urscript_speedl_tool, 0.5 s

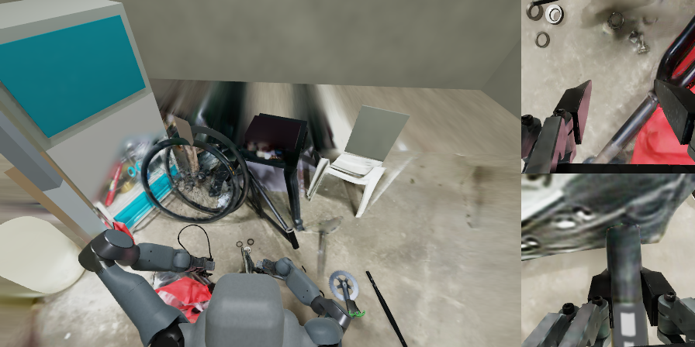R 19 1497 541, -48 84 24, 27 -11 96, 22. L -232 1281 470, 35 91 22, -2 24 -97, 52. Camera 1555, 2 73 68, 100 -3 0

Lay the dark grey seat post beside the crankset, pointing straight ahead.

speedl(in_tool([0.002, 0.000, -0.002, 0.00, 0.00, 0.00]), a=5) # right
rq_move(255) # right
speedl(in_tool([0.000, 0.000, 0.000, 0.00, 0.00, 0.00]), a=5) # left
rq_move(122) # left
